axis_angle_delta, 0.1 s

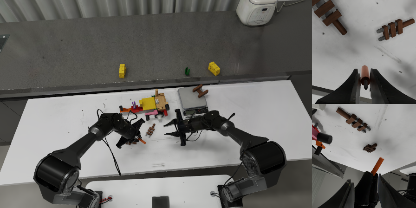R 263 -41 132, 11 82 -55, -93 -11 -35, 28. L 242 90 100, 4 -36 -93, 62 -72 31, 11. Camera -98 10 933, 53 -1 -85, -5 -100 -2

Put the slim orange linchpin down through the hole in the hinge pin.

right position: 0.0 0.0 0.0; rotation: 0.02 -0.95 0.30 0.2; gripper: 2.8
left position: -0.2 -1.4 0.8; rotation: -0.49 0.50 0.71 14.0; gripper: 0.0
